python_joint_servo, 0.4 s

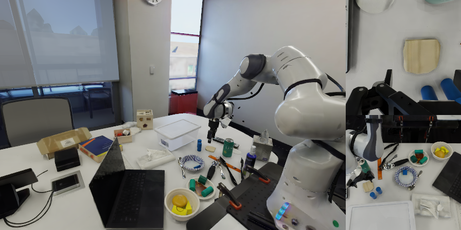R joints -37 60 9 -88 -13 147 -46, 596 -331 70, 1 0 -100, -38 92 0, 87. Camera -69 565 673, 73 -58 -36, -61 -79 3
arm.servo_j([-0.650, 1.042, 0.153, -1.527, -0.218, 2.565, -0.804])
arm.gripper.move(0.087)

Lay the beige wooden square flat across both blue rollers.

arm.servo_j([-0.648, 1.109, 0.153, -1.468, -0.233, 2.563, -0.819])
arm.gripper.move(0.088)
